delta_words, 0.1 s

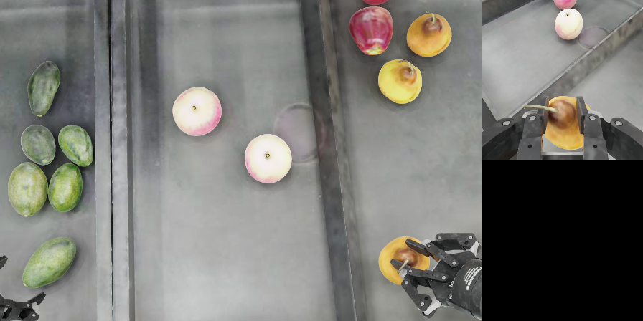R 248 1128 184, -57 68 45, 63 1 78, 35. L -334 1163 154, 43 76 48, -75 0 66, 80. Camera 1274, 0 96 28, 100 0 0

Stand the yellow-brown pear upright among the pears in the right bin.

R right 19 down 13 away 3 tipaway 0 close 35 L right 0 tipaway 0 open 1
